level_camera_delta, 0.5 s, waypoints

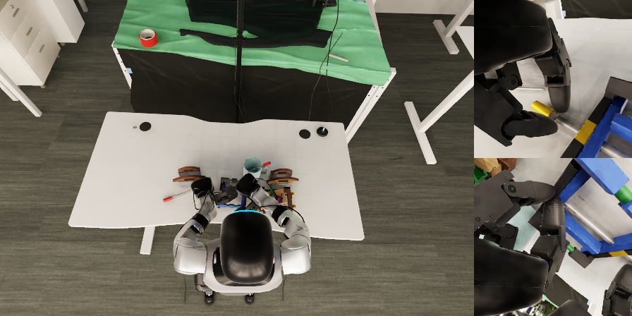R 65 1107 458, 14 97 19, -84 2 54, 0, tips 5 79 127, 5 86 121, -44 44 62. L -85 1115 462, 6 99 8, 13 7 -99, 12, tips 18 -72 127, 18 -86 129, -33 -36 59. Camera 1129, 2 87 50, 100 -2 0

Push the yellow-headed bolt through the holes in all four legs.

R500496498501500500499t500500500i500501501 L508494499498508492512t500502501i499497501
